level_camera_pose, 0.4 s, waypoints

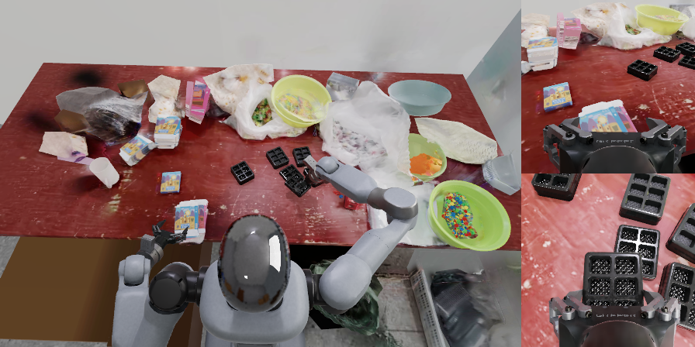R 212 1283 721, -26 93 25, 71 1 70, 92. L -341 1158 462, 22 56 80, 96 3 -28, 102. Camera 1359, 1 85 52, 100 -1 0
R553821430474593525571501570092 L415790365522556580596503472102

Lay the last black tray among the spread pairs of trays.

R520823450483592534589500545081
